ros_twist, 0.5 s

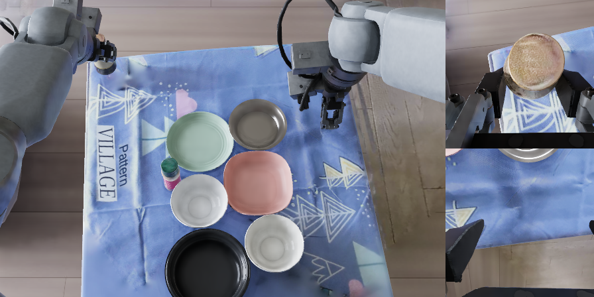R 627 -188 128, 20 1 -98, 98 -3 20, 98. L 800 246 99, 50 -9 -86, -18 -98 0, 45. Camera 111 45 1035, 43 -3 -90, -8 -100 0

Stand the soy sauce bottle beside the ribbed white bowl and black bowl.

right_twist: {linear: {x: 0.000, y: 0.000, z: 0.000}, angular: {x: 0.00, y: 0.00, z: 0.00}}
right_gripper: {position: 0.098}
left_twist: {linear: {x: -0.114, y: -0.068, z: 0.037}, angular: {x: 0.01, y: -0.01, z: -0.11}}
left_gripper: {position: 0.000}
